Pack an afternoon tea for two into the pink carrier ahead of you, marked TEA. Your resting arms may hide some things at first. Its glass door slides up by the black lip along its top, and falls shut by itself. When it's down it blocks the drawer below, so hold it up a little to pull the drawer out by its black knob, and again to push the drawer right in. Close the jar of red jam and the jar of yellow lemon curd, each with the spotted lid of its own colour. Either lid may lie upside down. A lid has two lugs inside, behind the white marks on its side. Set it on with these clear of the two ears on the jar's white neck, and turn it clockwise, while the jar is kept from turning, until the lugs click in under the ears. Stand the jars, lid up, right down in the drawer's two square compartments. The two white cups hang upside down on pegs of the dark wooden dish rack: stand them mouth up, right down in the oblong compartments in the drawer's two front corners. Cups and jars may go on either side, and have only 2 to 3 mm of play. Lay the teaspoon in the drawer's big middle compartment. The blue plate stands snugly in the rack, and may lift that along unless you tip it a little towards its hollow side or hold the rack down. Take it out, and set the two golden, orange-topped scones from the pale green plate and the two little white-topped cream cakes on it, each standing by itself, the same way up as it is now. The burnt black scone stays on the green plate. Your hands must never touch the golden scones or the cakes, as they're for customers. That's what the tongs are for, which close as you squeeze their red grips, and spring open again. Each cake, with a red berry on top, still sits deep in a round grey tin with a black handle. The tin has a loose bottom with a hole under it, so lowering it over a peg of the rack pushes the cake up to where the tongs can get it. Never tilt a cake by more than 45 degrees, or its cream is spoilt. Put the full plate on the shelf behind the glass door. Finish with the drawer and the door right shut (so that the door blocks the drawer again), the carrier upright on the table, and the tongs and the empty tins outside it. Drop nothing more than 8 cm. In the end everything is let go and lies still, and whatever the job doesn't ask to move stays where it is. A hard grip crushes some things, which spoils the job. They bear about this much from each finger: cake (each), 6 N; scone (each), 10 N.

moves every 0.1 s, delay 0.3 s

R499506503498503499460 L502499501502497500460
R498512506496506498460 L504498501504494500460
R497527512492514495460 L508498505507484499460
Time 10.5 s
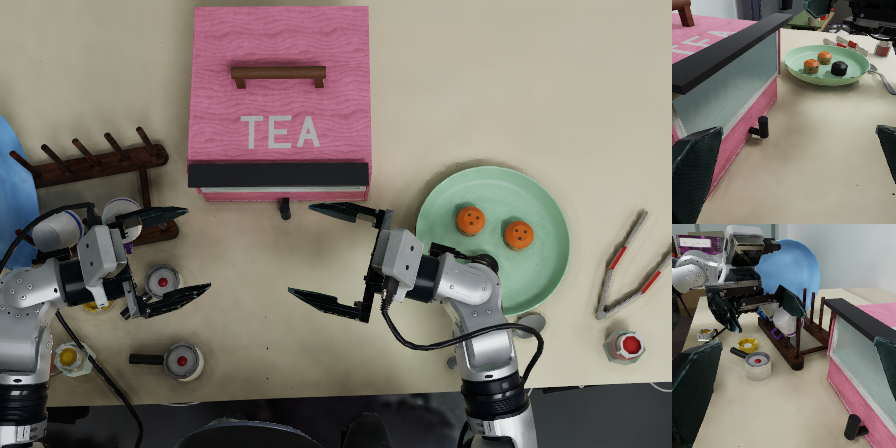C574 R488690298403497526526498597085e543703242 L462701300594518530531496405085e417700238

R496538516490519492478 L510498509509476498460
R495548519489523490490 L511500514509469496462
R495552520489525488500 L509501517508466495479
R496549521491524488500 L509499520508468494500
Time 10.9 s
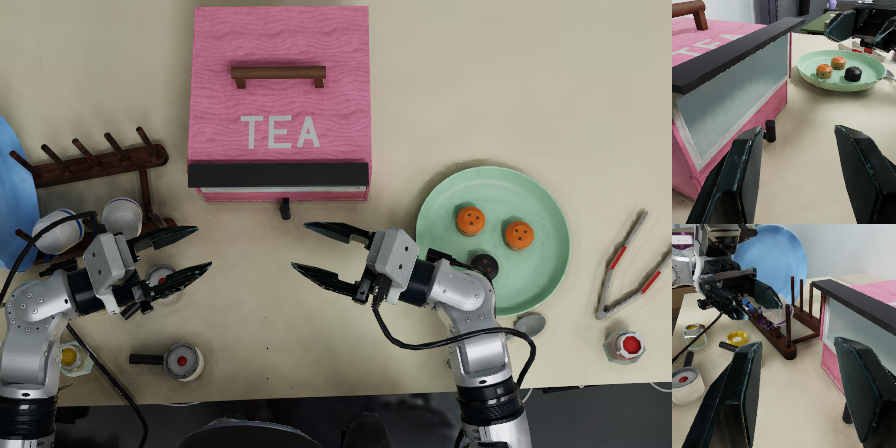C574 R488697300407502536536504593036e541705239 L464701300590515542542498409031e419703234

R498545523492523487500 L507495523509470494500
R499533521495518490500 L506494519508479496500
R500523516497513492500 L505494513507487498500
R500511509499506495500 L504497506504494500500
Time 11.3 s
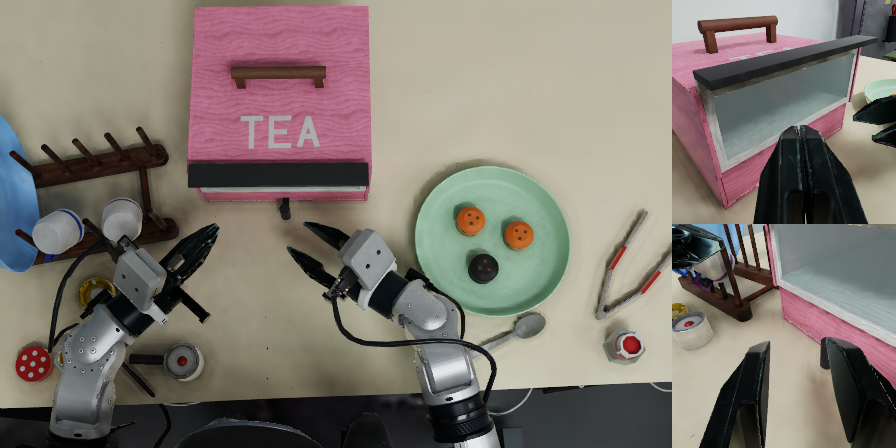C574 R487713308422518560562510577031e536709235 L466702307566503575575499434000e429710226

R499505503 L505499502
R498501500 L505499500
R498500500 L505499499
R498500500 L505499499
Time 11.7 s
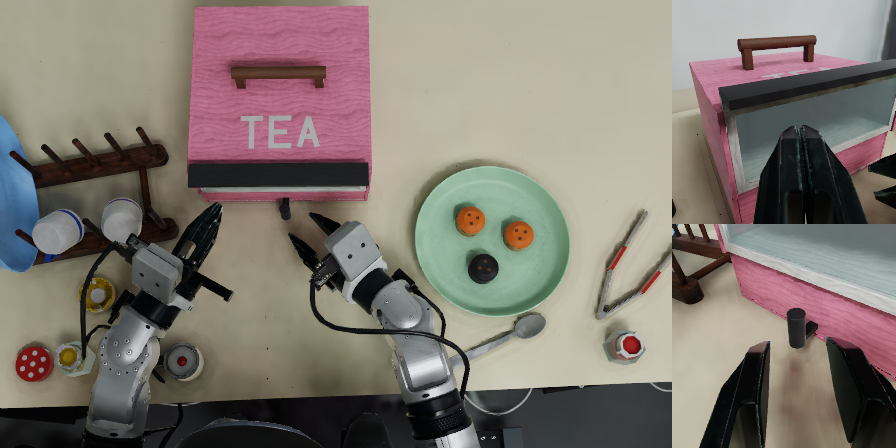C574 R487721313434527570574508567031e532710236 L467700312552496585585500448000e436712226

R498499500 L505499499
R498499500 L504499499
L502499499
hold
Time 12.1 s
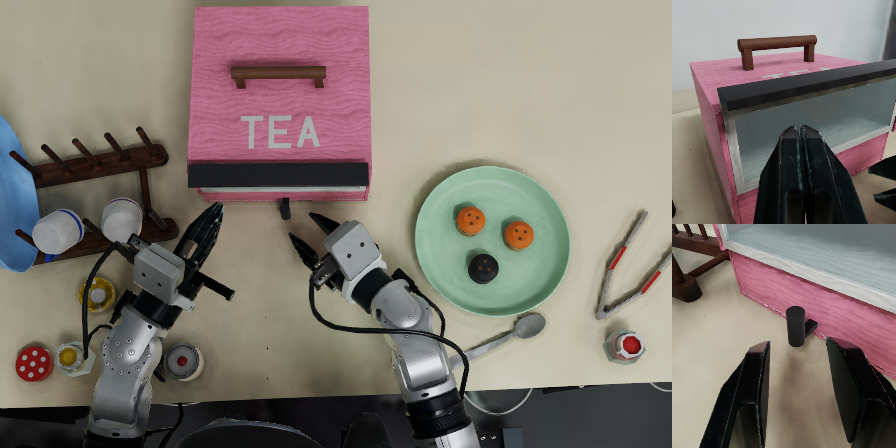C574 R487721313434528570574507567031e532710236 L467700312552496585585501448000e436712226

hold
hold
hold
hold
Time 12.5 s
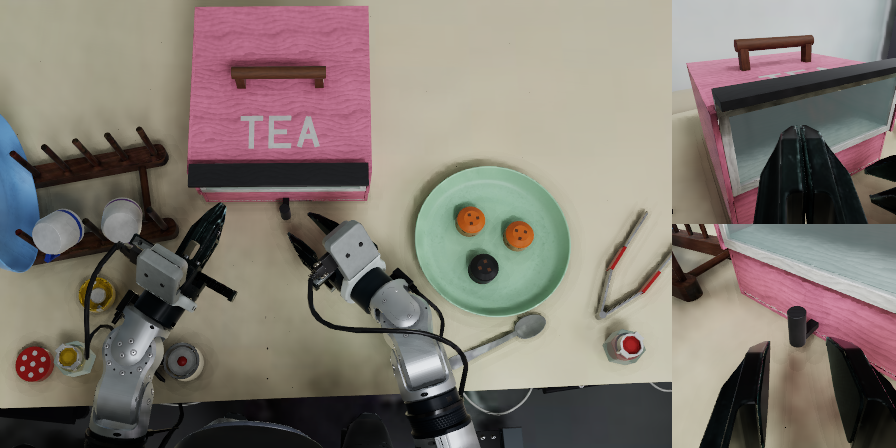C574 R487721313434528570574507567031e532710237 L468700312552495585585501448000e436712226

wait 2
R495502505 L503500504
R491503509 L505500509
R488506514 L508500517
R487508515500500500500 L510503522
R490508511 L508499518
R495507506 L505496511497499501500
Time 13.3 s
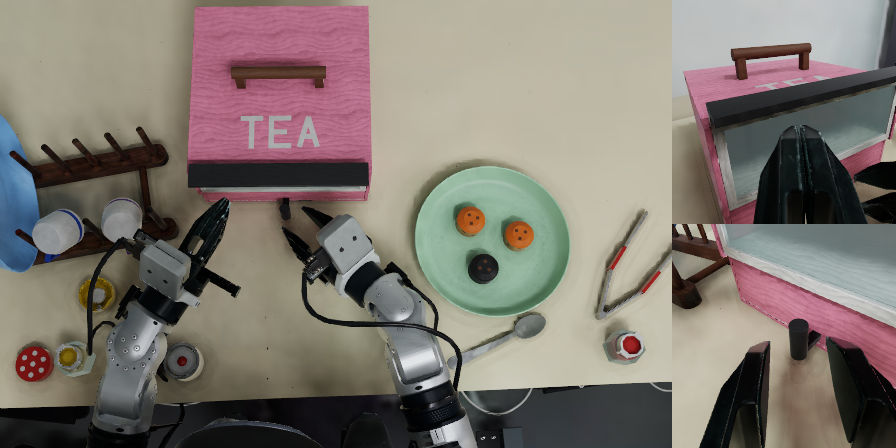C574 R485721316434527570574506567031e530709239 L469699314553494585585501447000e437713229

R498504502500501500470 L501490505
R499502501500501500470 L501487502
R500501501500500500484 L500490501
R501501501500500500488 L500493501
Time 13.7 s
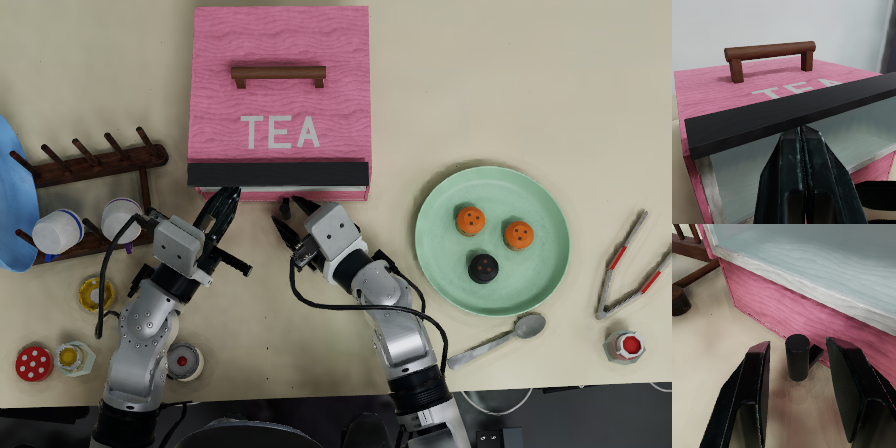C574 R482723319434527570574506567024e528709242 L472698319552497585585501448000e439713234

R501501501500500500488 L500495501
R500500501500500500488 L500495501
L499495501
L500495501
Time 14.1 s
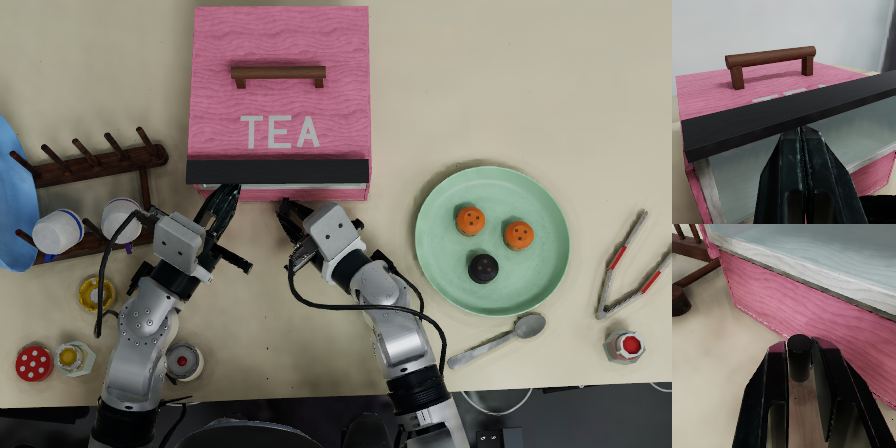C574 R481723319434527570574506567013e528709242 L472697319552498585585501448000e439713235

L499496501
L499497501
hold
hold
hold
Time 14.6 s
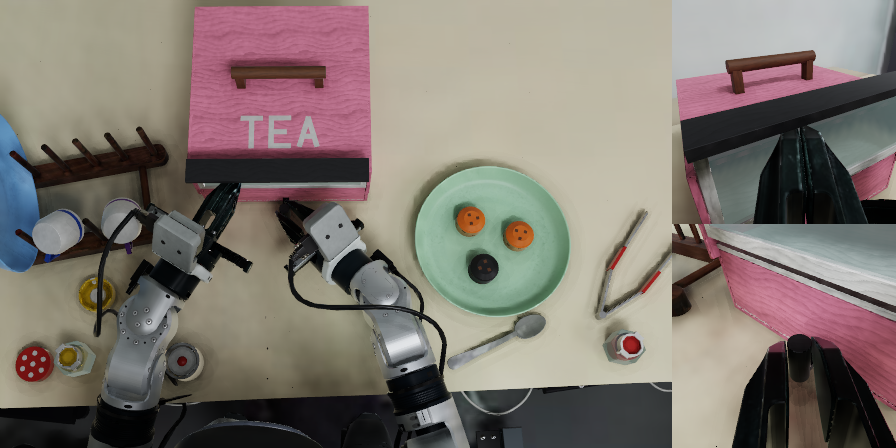C574 R481723319434527570573506568013e528709242 L472696319552497585585501448000e438712236

hold
R501501498
R501501496
R501501488
R501501480
R502501470499499500490
R502501463
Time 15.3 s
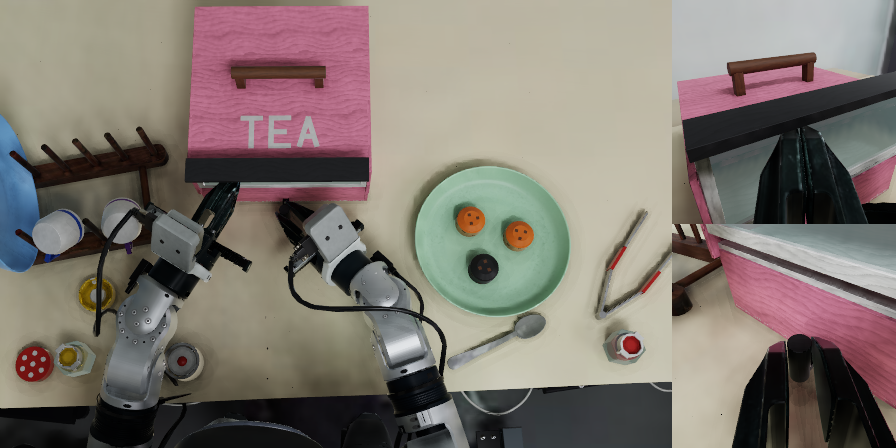C574 R481723318434527570574506567013e528709241 L472695319552496585585501448000e438712236

R502501458499497500490 L500503500
R502501456 L500507500
R502501455 L499512498
R502501454500498499490 L499517496
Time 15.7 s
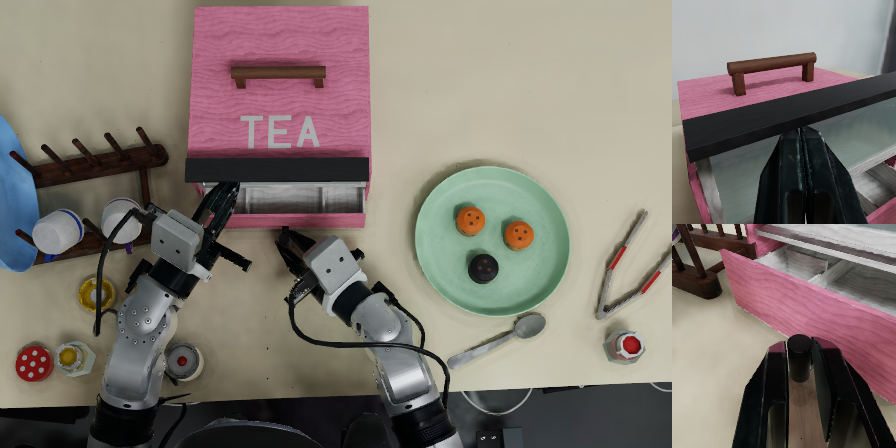C574 R481723308433526569573507568013e530711232 L472695319552496585585501448000e438712236

R502501455500497499490 L495514488
R501501457500497499490 L492509481
R501501467 L491504480
R500501475 L493501483
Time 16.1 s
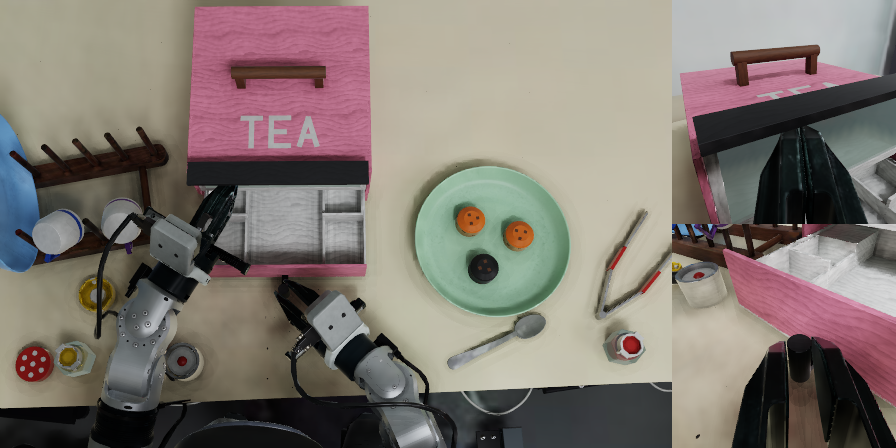C574 R481723294431526568572507569013e532710219 L471698319551496586586500449000e438713234

R500501486 L497501490
R500501492 L499502494
R499501496 L501503497
R500501496 L501504498
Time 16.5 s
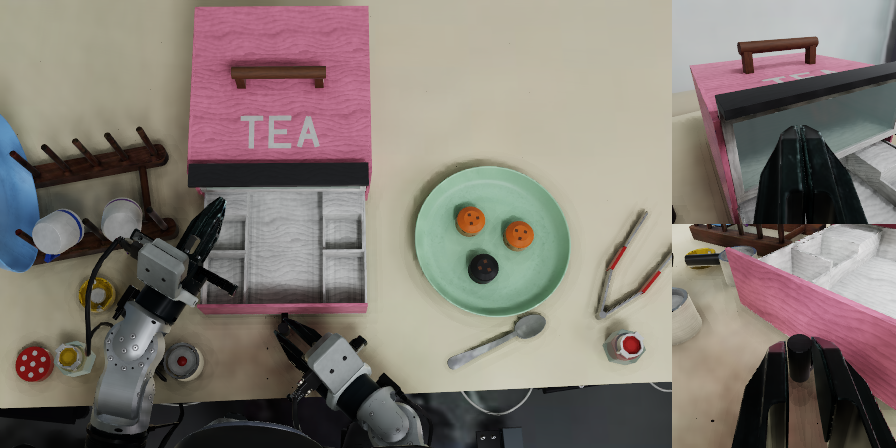C574 R482723282430526567570506571013e535707209 L468700313551495586586502449000e436713228

R500501496 L501505498
R500501496 L501505498
R499501497 L501505499
R500501498 L501503499
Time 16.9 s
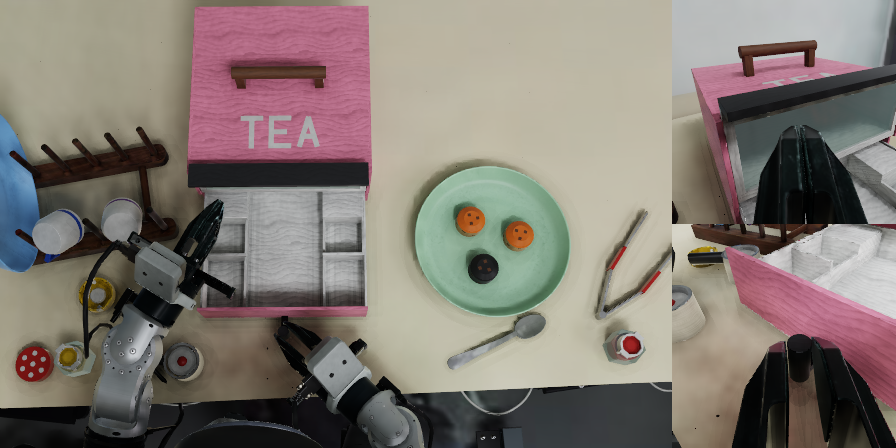C574 R482723281430527566570506571013e535706208 L467699312551495586586502449000e436712227

L501503500
L500502500
hold
hold
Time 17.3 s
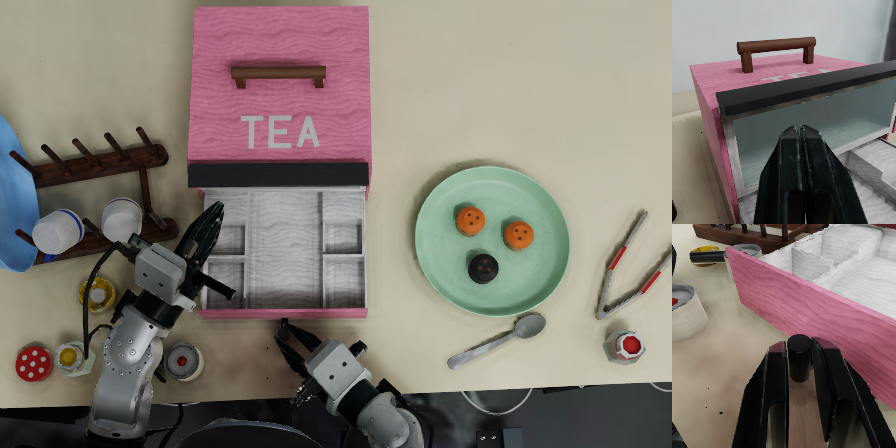C574 R482723281430527566570506571013e535706208 L467700312552496585586501448000e436712226

hold
R500501500499500500518 L498502498500502505540
R500501500499500500518 L496504496500504510540
R500501500499500500514 L490508494499507520540
L486511493499510528531
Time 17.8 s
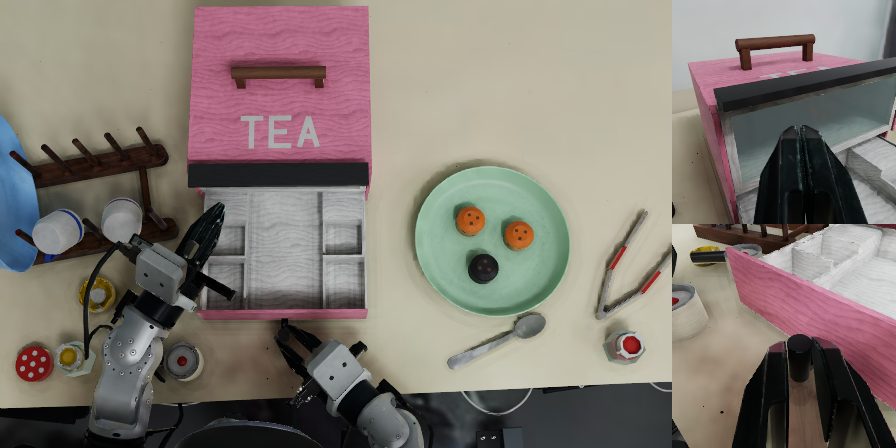C574 R482723281430527566570506571015e535706207 L468700312552496585585502448006e435712226

R502498497 L483510495499513534517
R506497494 L482507498500514535506
R512494489502499501500 L482503502501515536500
R517490486504498501500 L480502503500515536500
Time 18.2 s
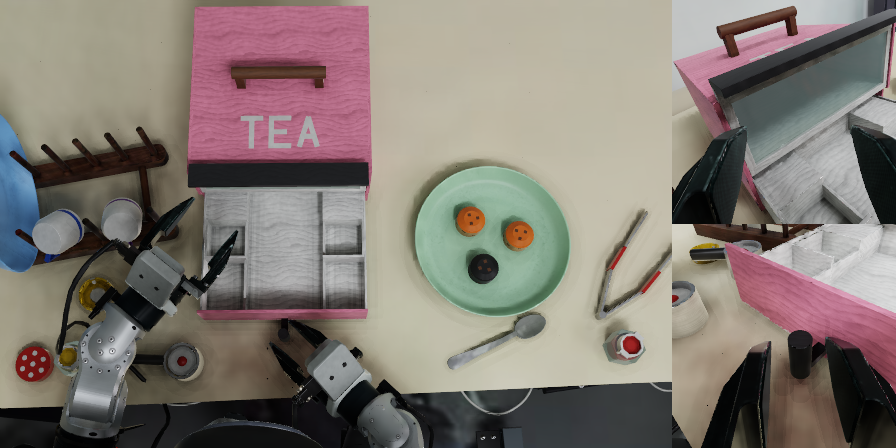C574 R482723280430528566570507571030e535706207 L465704310561511578575522438059e427708228

R518485487511494503532 L479500504500515536500
R517481489518490505532 L480499503500515536500
R519477494524485508519 L479498502500515536500
R522475496526482510500 L478498501500516536500
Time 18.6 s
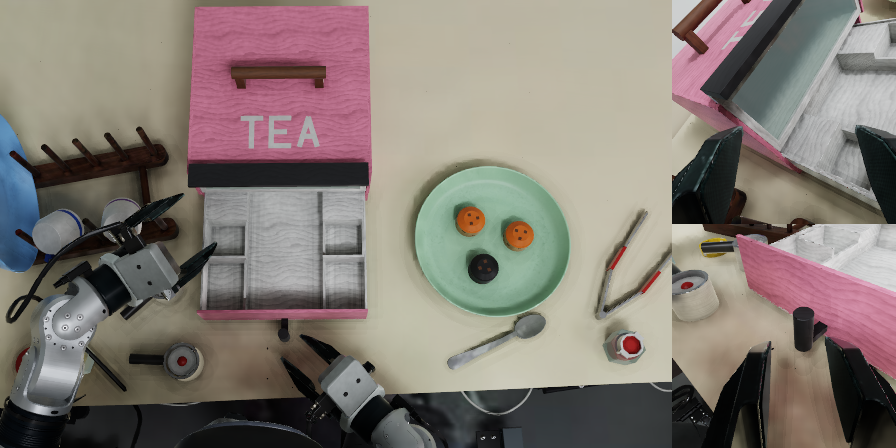C574 R486722275429526565568506573036e538702203 L460705309566538564544550425062e416699235

R529469501525479513500 L475497499500516535500
R535466504522477515500 L473495498500517535500
R541464509516476516500 L469494496499518534500
R544463513511476515500 L467494495498519534500
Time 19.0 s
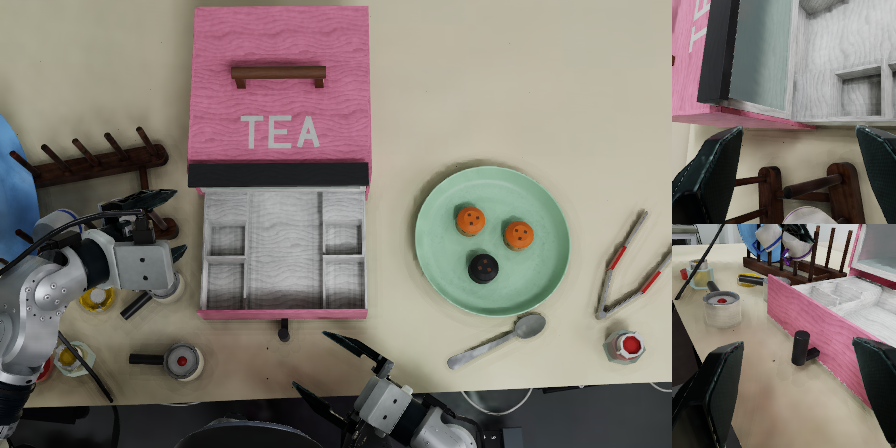C574 R491714272415503552552490585061e544700205 L454705309557565550501561421062e409687242

R538470514505482512500 L463498496497518532500
R530477512502488509500 L462501497496517531500
R518488508500495504500 L467503499497512524500
R511494506 L473503501497508518500e500482506
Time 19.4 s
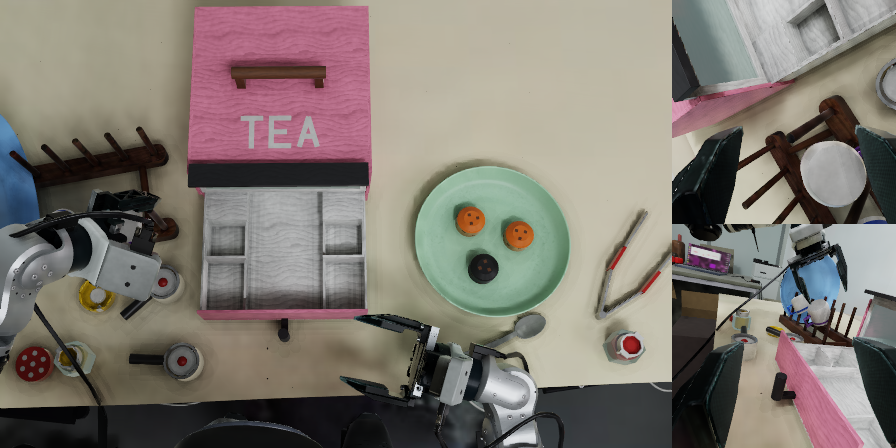C574 R503701274404479520525479595061e551700219 L446703306538585537457552426062e407678247

R506498504 L482501503499503509500e499485502
R505498505e505495504 L489499504500500504500
R505498505e505495504 L496498503
R504498504 L497493505503498499500
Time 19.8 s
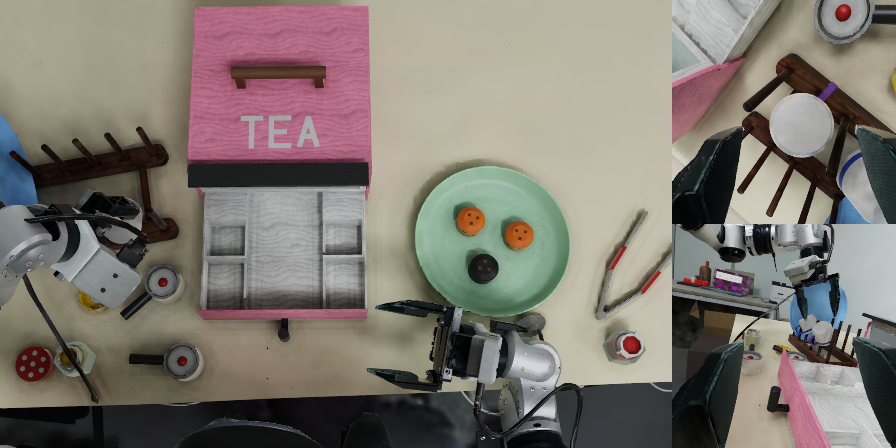C574 R508697275404474512517480597061e552699225 L436705306518594529432533434062e408673251

R503499503 L497492505503498499500
R502499503 L497492505503497498500
R502499502 L498493505503498499500
L499495504
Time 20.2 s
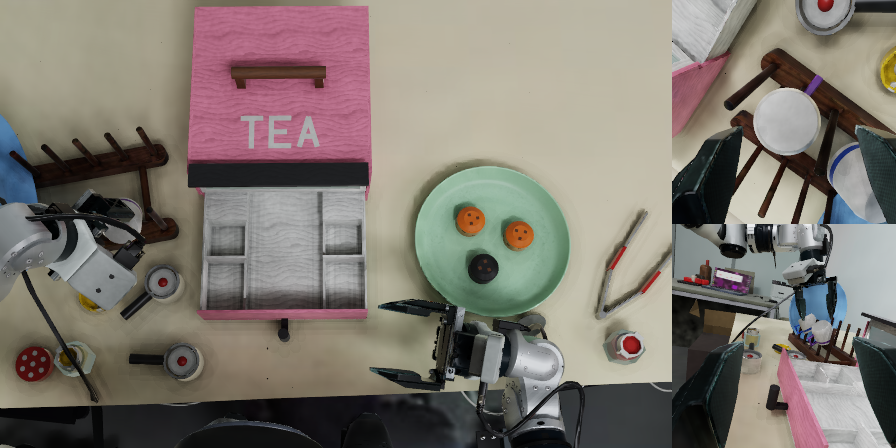C574 R509697275404474512517480596061e553699226 L435707305516595527430530435062e408671251

L499497502
L499499501
hold
hold
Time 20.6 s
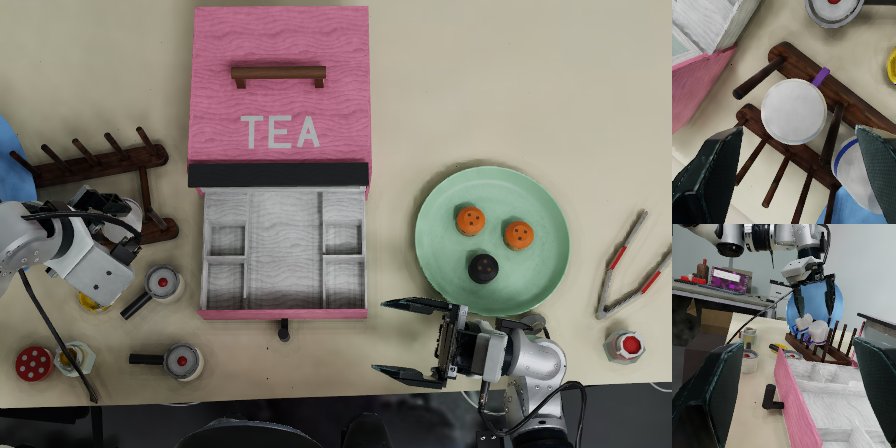C574 R509697276404474513518479596061e553698226 L435705306517594529432532435062e408671251

hold
L500505502500499499500
L501510504
L502517506500499498500
L503522508500499498500
L503521507500499498500
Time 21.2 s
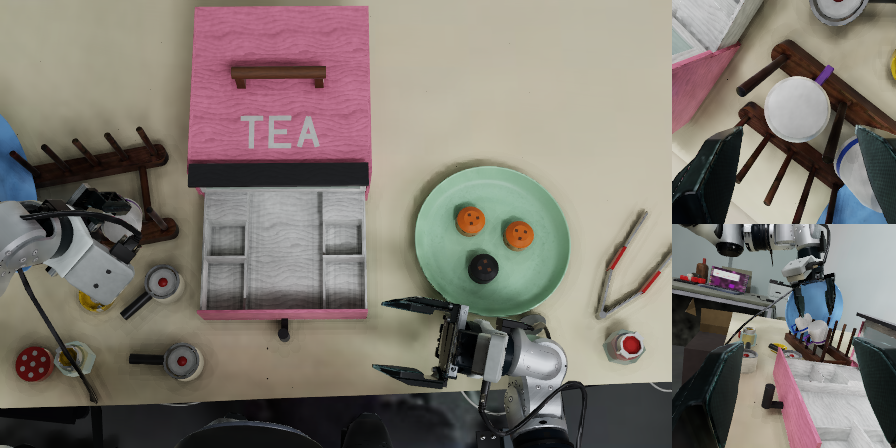C574 R509697276404474513518479596061e553698226 L435705307518594530432534435062e408671251

L503518506e502503503
L501513503500500499500e501499501
L501509501
L500505499499500500460
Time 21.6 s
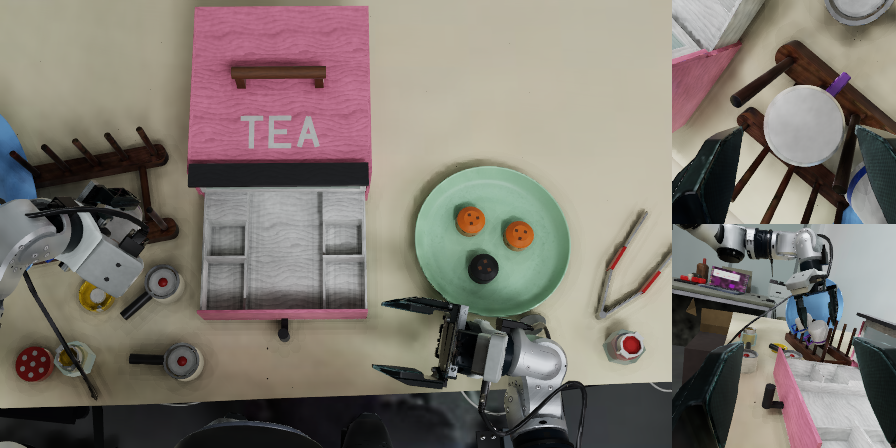C574 R509697276404474513518479596061e554698226 L436710310520593531435537434062e409674252

L500503499499500500460
L501502499499501500460
L501502499499501500460
L501502499500501500460
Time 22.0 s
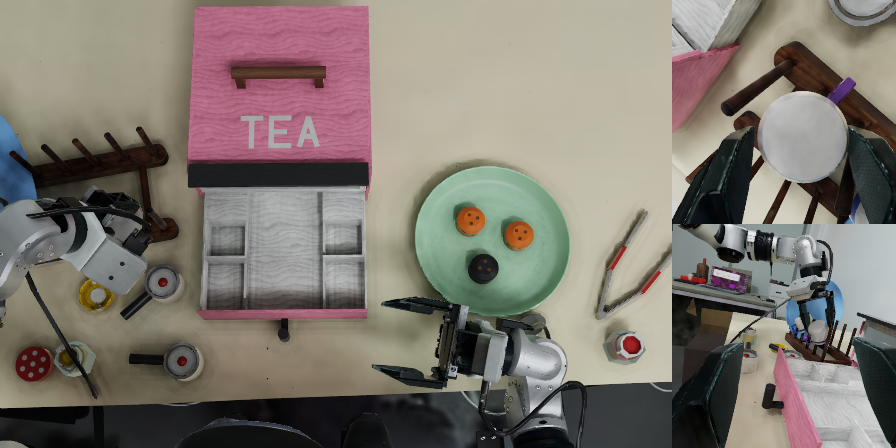C574 R509697276404474513518479596061e554698226 L436713311521592532436537433046e409674253

L501502499500500500460
L501502499
L500502499
L500502499
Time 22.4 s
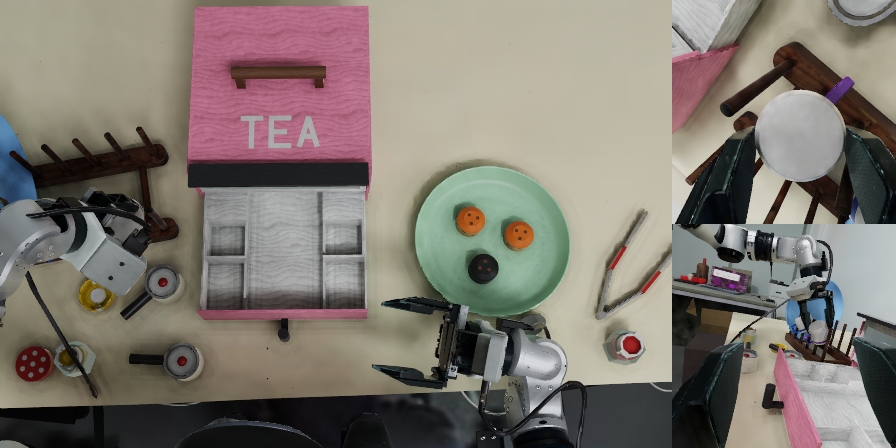C574 R509697276404474513518479596061e554698226 L437713311521592532435538434045e409674253

L500501499
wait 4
R492502504497500500500 L501497497
R485504507494500501500 L501492496
R470509513488498501500 L502482493
R459512517483496502500 L504471491
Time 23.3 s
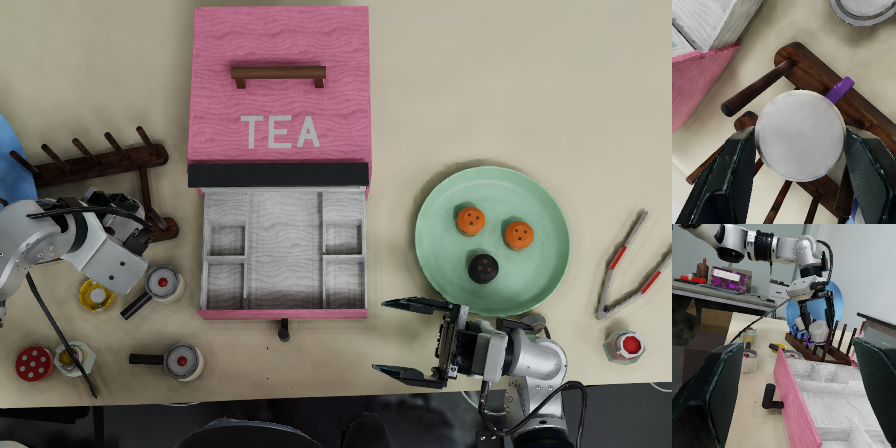C574 R509697276404474513519479596061e553699226 L437713311521592532436538433045e409674252

R461512515483495502500 L508466490499499496490
R469511511485495502500 L512466490499499494490
R483508505491497500500 L521477490494496485490
R492505501496498500500 L528485490491494478490
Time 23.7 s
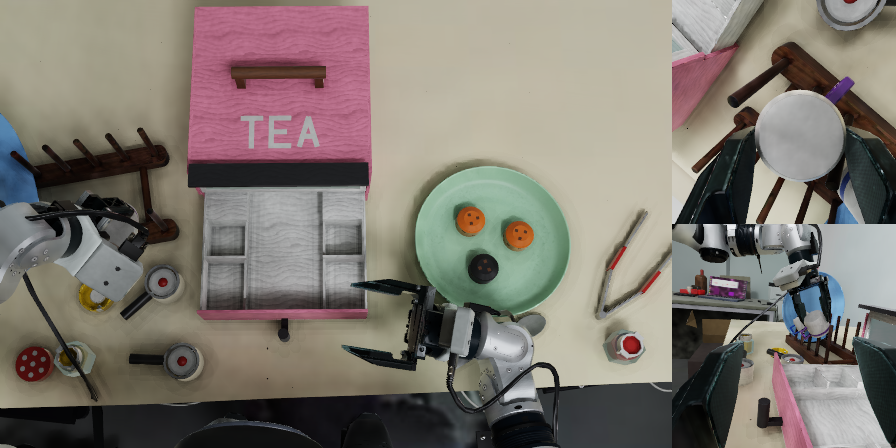C574 R501698281405473515518490598061e551700230 L436710308519593531435535433045e408672251

R497503499 L535493490486491471490e500499501
R498501499 L538497489482490468490e501502501
R498500499 L538499488479490466490
R498499499 L537499489478491465490
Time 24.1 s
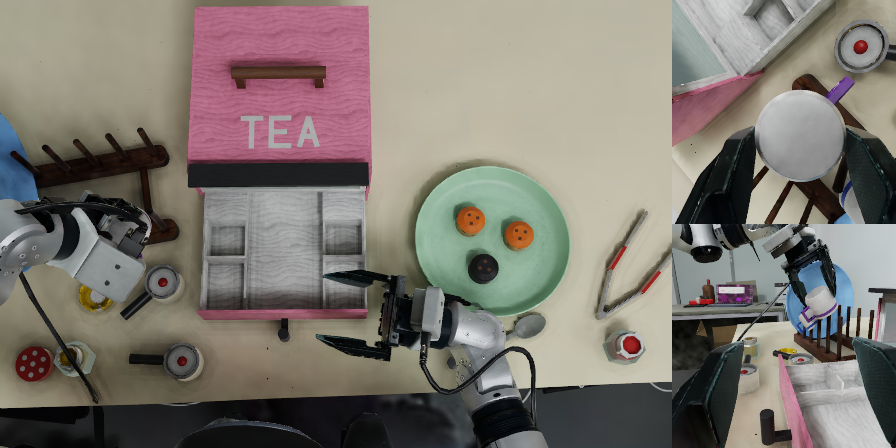C574 R494701284405473515515503599061e548702234 L443702304533591524445540426045e408670250

R498499499 L535497489478491465490
L534494490478491466490
L532491490478492466490
L531489490478492466490
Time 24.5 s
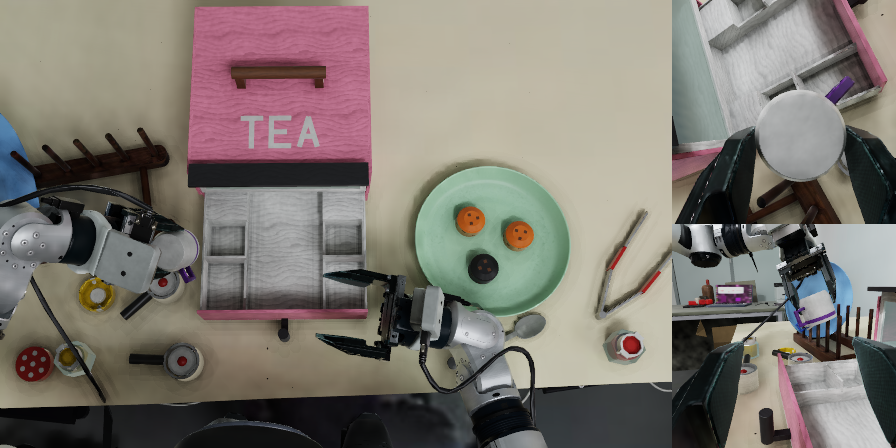C574 R494701284405473515515503599061e548702234 L456703299564577506469533411045e408673251

L530488489478493466490
L529487489478493466490
L528486489478494466490
L526486489478494466490
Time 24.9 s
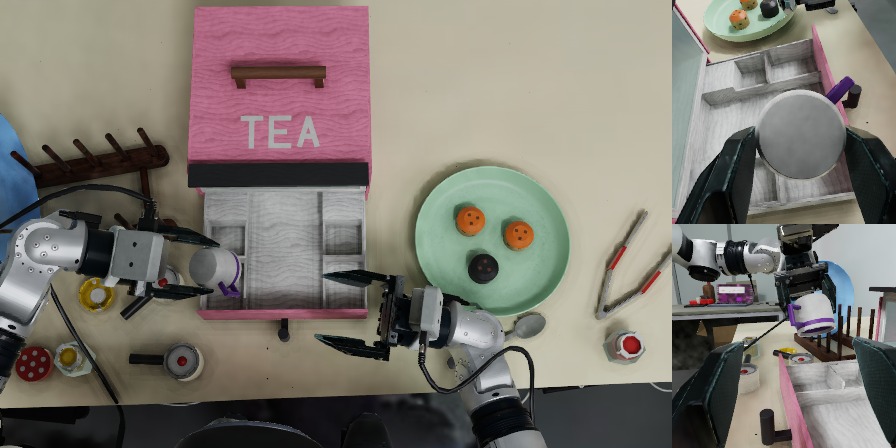C574 R494701284405473515514503599061e548702234 L467703294588547495488512401045e410681250

L524486489478495468490
L522486489479495469490
L516487491484497476490
L512490493488498482490
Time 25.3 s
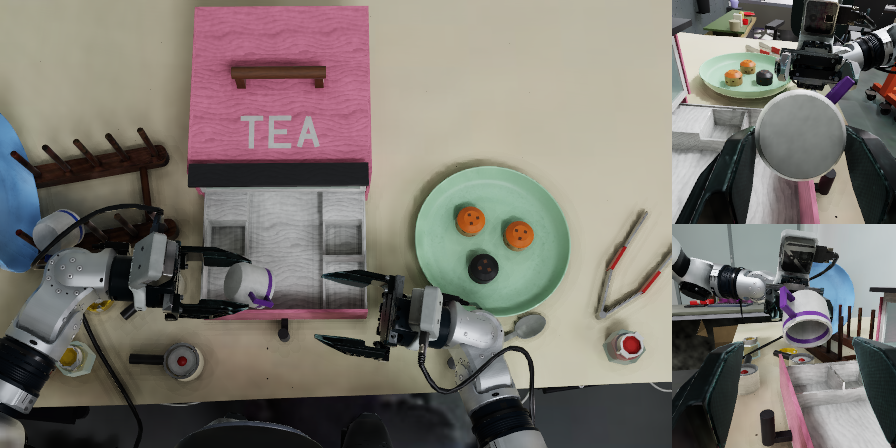C574 R494701284405473515514503599061e548702234 L477701289599509495496485401045e412689247

L507492496495499490490
L504493497498500495490
L502494498
L501495498
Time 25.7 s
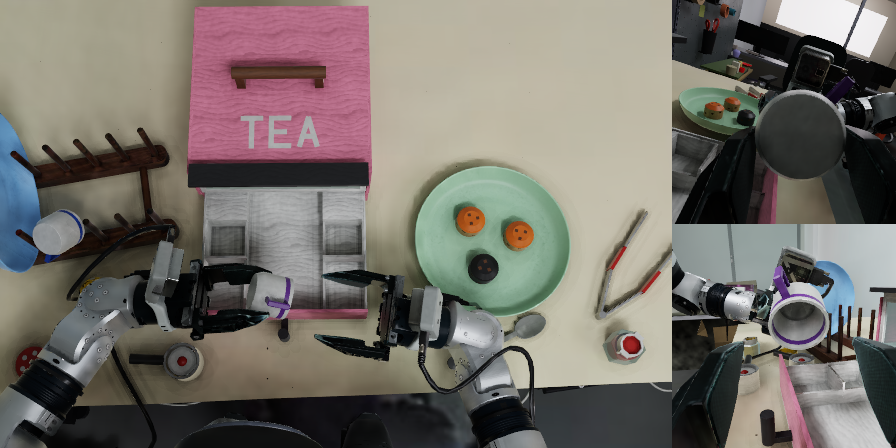C574 R494701284405473515514503599061e548702234 L482699286599484501496466406045e415696243

L501496499
L501496498
L501497498
L501497499
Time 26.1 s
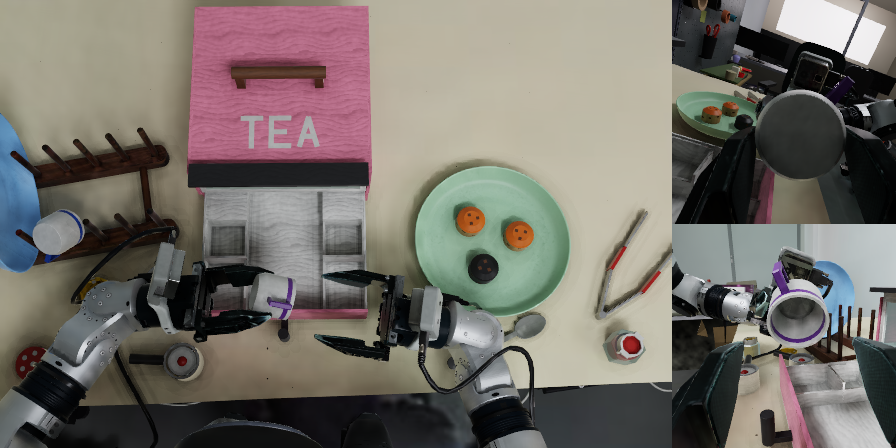C574 R494701284405473515514503599061e548702234 L482698286598482502495465406045e415696243

hold
hold
hold
hold
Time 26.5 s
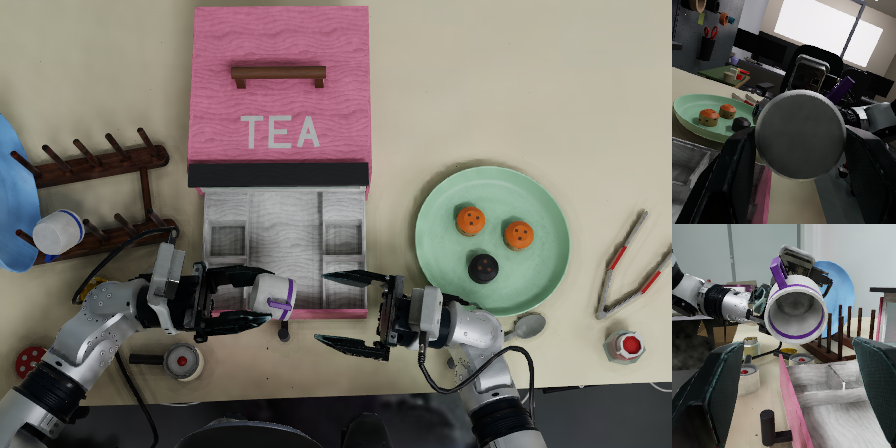C574 R494701284405473515514503599061e548702234 L482698286598481501494465406045e415696243

R495499500
R491497501499500501500
R484495501499500502500
R481494502499500503500
R481495502
R484496501499499502500
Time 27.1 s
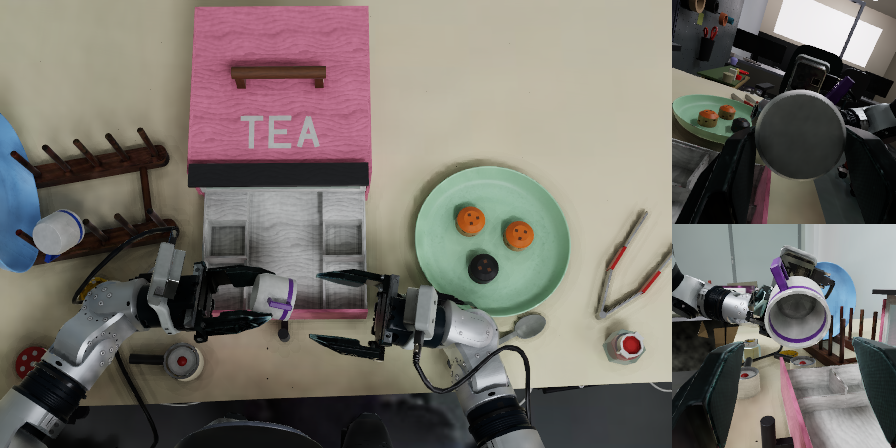C574 R492700284405472514514504599061e547703234 L482697286598481501494465406045e415696243

R490498500
R494499500
R497500500500500500460
R498500500500500500460
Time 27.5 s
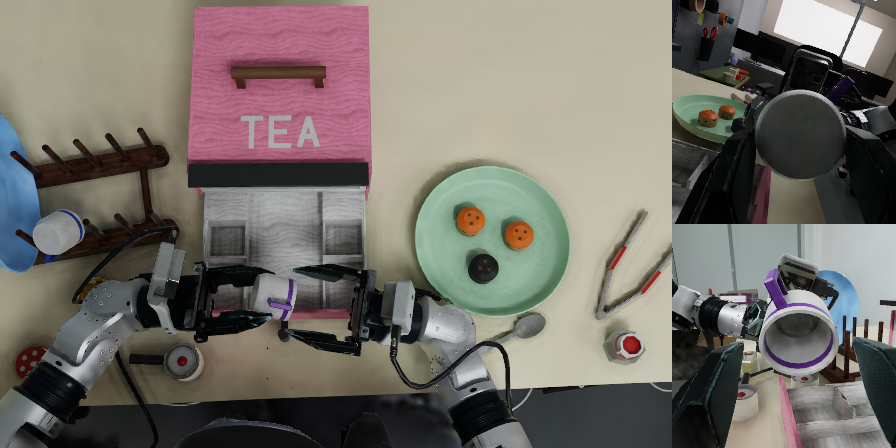C574 R486698285406469514514504599061e545704236 L482697286598481501494465406045e415696243

R499500500500500500460
R500500500500500500460
R500500500500500500460
R499500500500500500460
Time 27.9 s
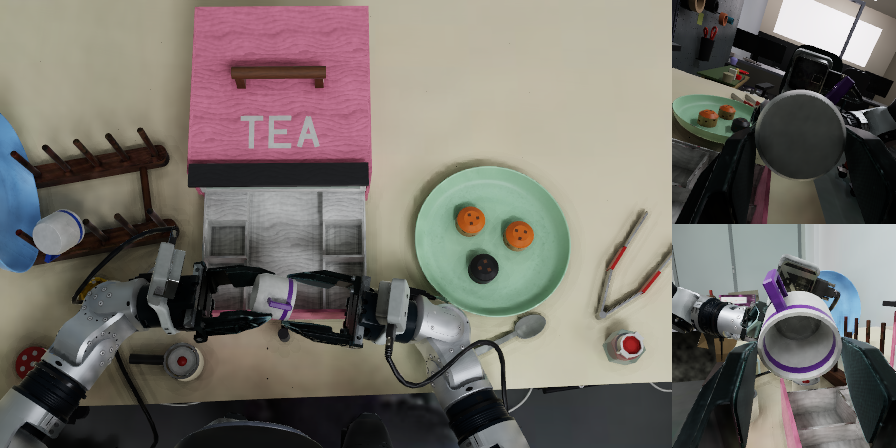C574 R485698285406469514513505599045e544704236 L482697286598481501494465406045e415696243

hold
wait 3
L500500500500500500518
L500500500500500500518
L500500500500500500515
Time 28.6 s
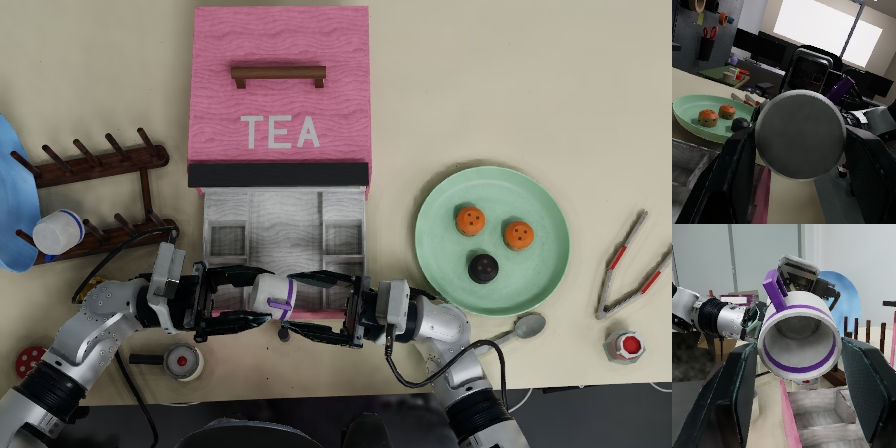C574 R485698285406469514513505599045e544704236 L482697286598481501494465406045e415696243

hold
hold
hold
hold
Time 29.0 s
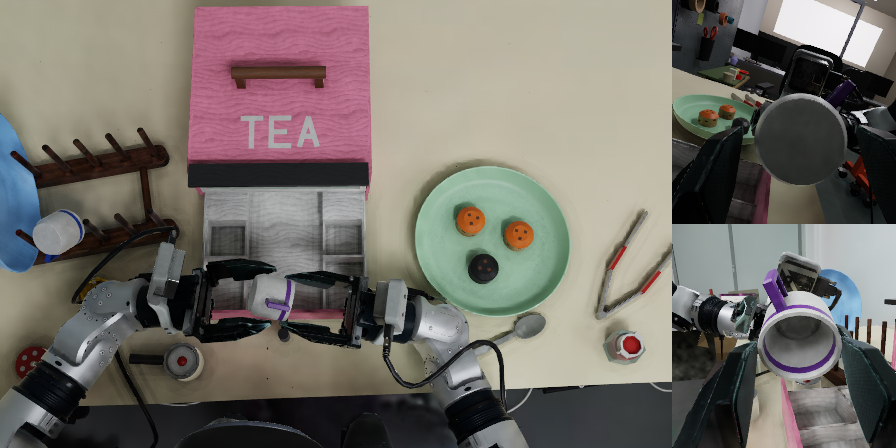C574 R484699285406469514513505599045e544704236 L482697286598481501494465406062e415696243

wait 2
L496502500
L491502499
R498499502502498496490 L480504500
R494498504504495493490 L472504501500497501500
R486500505508489485490 L466499505503490504500
R480504506510485478490 L463494507505484507500
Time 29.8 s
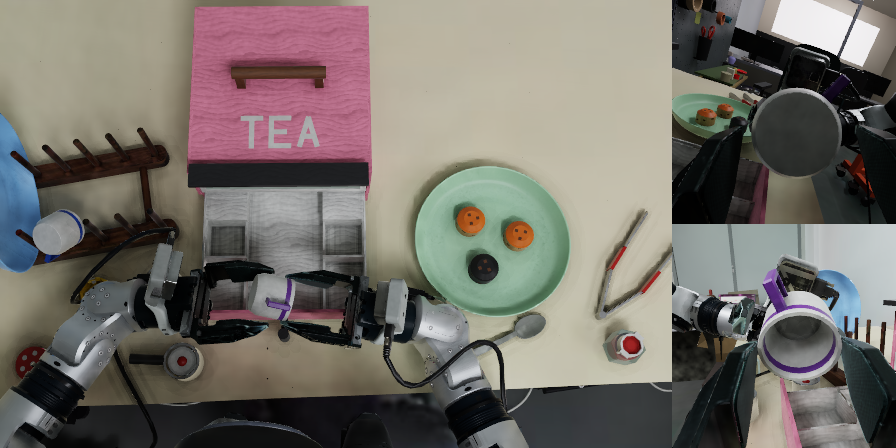C574 R484698286406469514513505599045e544704237 L481698285598481500493465406062e414696242

R477509506512483472490 L462486509509477512500
R477511505513484470490 L462481511511472515500
R478513505514485469490 L460482510511470518500
R480514505515486469490 L458484509510470520500
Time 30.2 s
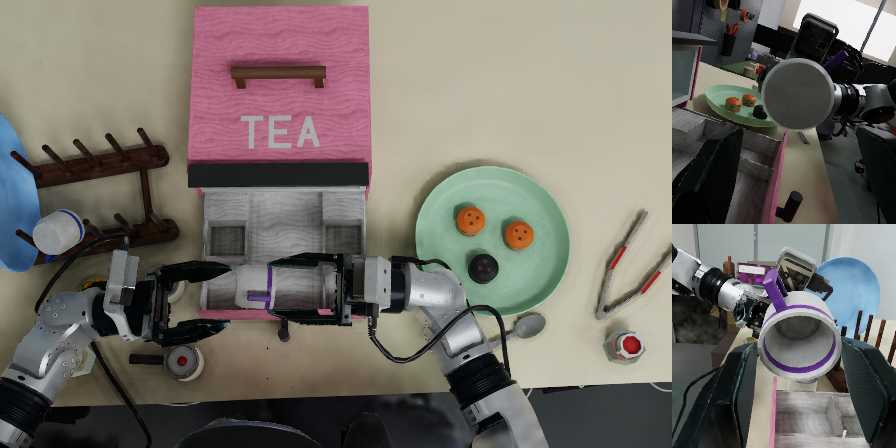C574 R479696288401487498499492600045e545699247 L469699286598488513508467406062e409690236

R482515505516486469490 L454490505509469519500
R483515505517487469490 L452493503509468517500e503473463
R486516506518487470490 L451498500510468514500e508490460
R488516507519488470490 L452502497509468514500
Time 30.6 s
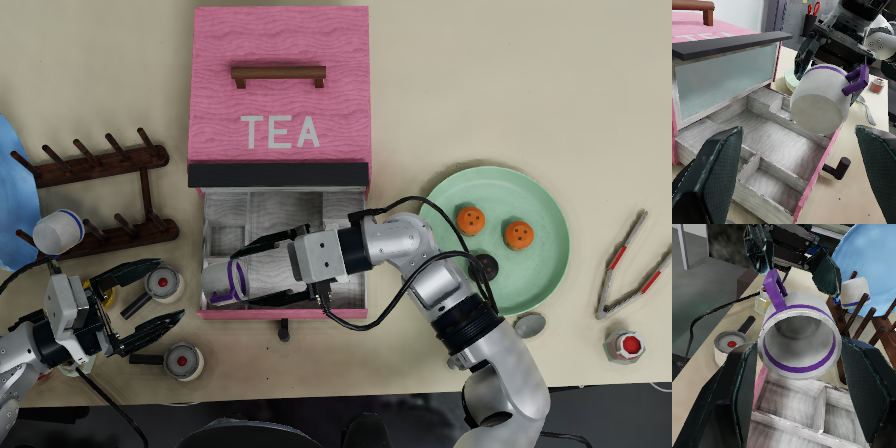C574 R471698290405525479474478594045e542690261 L454698288588510547548480415062e404676224

R491516509521488471490 L463505495506475511500
R493516511522489471490 L474505495503483508500
R496515512522488472490 L486504497502492505500
R497514512522488472490 L493504498500497503500
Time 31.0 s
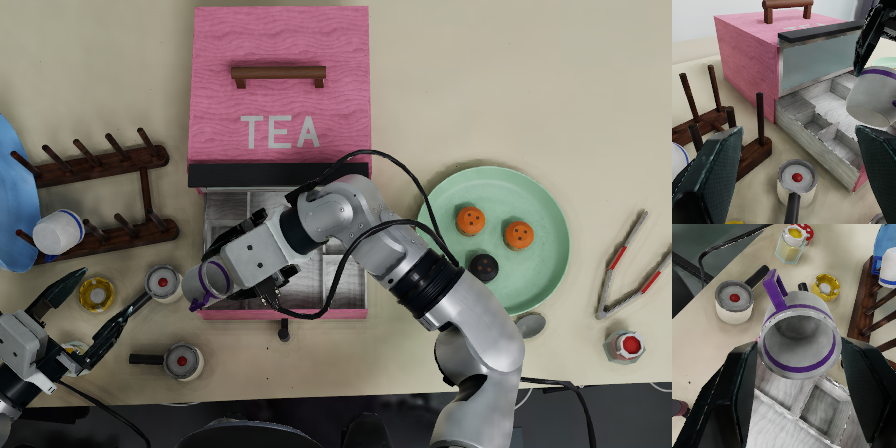C574 R465702291426561473448472581045e533679271 L437699288560516578580495440062e405670211

R501512512522487472490 L497503498
R504510512521487472490 L497505498
R507506511519487472490 L497504498
R509502510516487472490e467473495 L497504498
